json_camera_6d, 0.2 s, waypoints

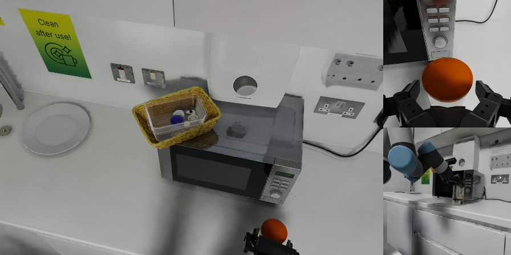R 233 317 896, 32 -25 91, 92 31 -24, 85. Camera 1025, 0 -61 -79
{"arm": {"position": [0.233, 0.317, 0.896], "rotation": [0.225, -0.918, -0.327, 0.920, 0.311, -0.241], "gripper": 0.085}}

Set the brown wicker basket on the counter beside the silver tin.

{"arm": {"position": [0.201, 0.281, 0.829], "rotation": [0.325, -0.907, -0.268, 0.897, 0.385, -0.216], "gripper": 0.085}}
